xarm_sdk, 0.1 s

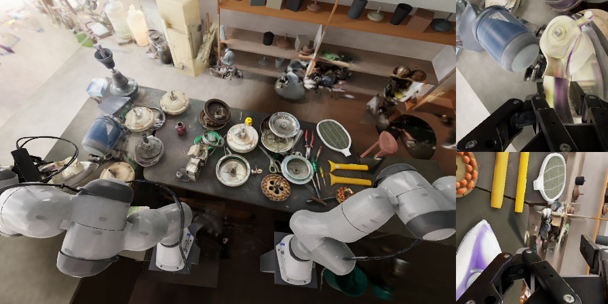R 280 -820 234, 81 25 -53, 51 15 85, 53. L 177 801 361, 61 -5 -79, -71 -48 -52, 33. Camera -139 45 1180, 50 3 -87, 9 -100 2
right.set_servo_cartesian([280.2, -819.7, 234.2, 122.0, -0.6, 107.0])
right.set_gripper_position(516)
left.set_servo_cartesian([176.9, 801.1, 361.3, -146.7, -19.1, -68.0])
left.set_gripper_position(319)

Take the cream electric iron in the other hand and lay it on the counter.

right.set_servo_cartesian([273.4, -851.4, 220.5, 121.3, -1.4, 103.4])
right.set_gripper_position(510)
left.set_servo_cartesian([160.7, 827.6, 352.7, -146.3, -19.2, -65.1])
left.set_gripper_position(2)
